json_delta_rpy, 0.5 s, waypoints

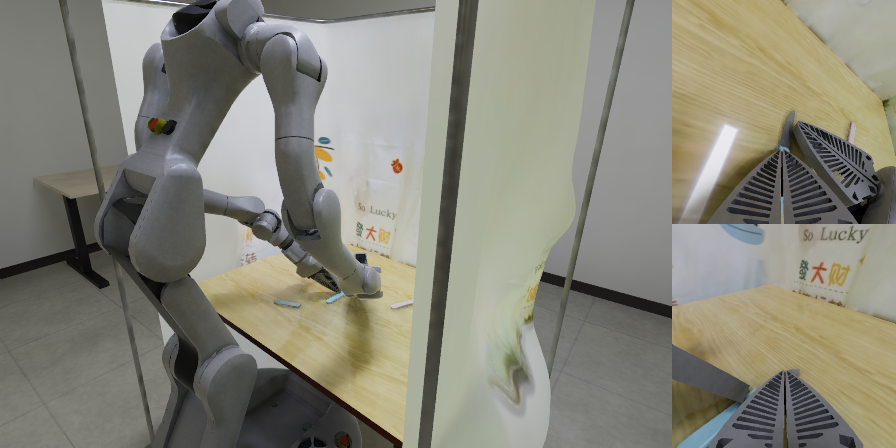R 377 -95 21, 61 60 -52, 70 -71 0, 0. L 329 -62 23, 50 -45 -74, 12 -81 58, 0. Camera -609 -835 702, 72 60 -34, 64 -77 0

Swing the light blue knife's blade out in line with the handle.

{"right": {"position": {"x": 0.3, "y": 2.2, "z": 5.8}, "rotation": {"roll": -0.2, "pitch": 0.0, "yaw": 0.2}}, "left": {"position": {"x": -4.1, "y": 0.0, "z": -2.9}, "rotation": {"roll": 0.1, "pitch": 0.6, "yaw": -0.3}}}
